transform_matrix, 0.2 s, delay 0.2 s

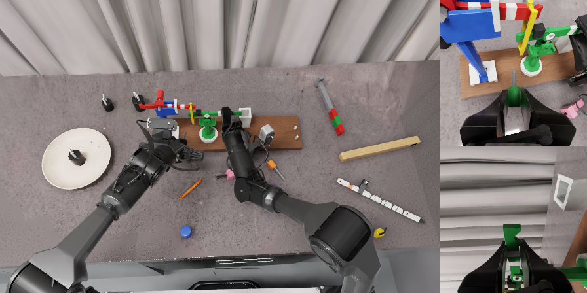R 464 -21 137, 98 22 1, 0 4 -100, 15. L 378 105 120, 61 -19 -77, -22 -97 7, 15. Camera 2 9 852, 45 -1 -89, -3 -100 0
right matrix: 0.217 -0.001 0.976 0.464 -0.976 0.037 0.217 -0.021 -0.036 -0.999 0.007 0.137; gripper: 0.015
left matrix: 0.759 -0.220 0.613 0.378 -0.127 -0.973 -0.191 0.105 0.639 0.067 -0.767 0.120; gripper: 0.015

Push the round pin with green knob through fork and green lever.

right matrix: 0.217 0.008 0.976 0.463 -0.976 0.007 0.217 -0.021 -0.005 -1.000 0.009 0.129; gripper: 0.000
left matrix: 0.758 -0.220 0.613 0.378 -0.127 -0.973 -0.192 0.105 0.639 0.068 -0.766 0.120; gripper: 0.000
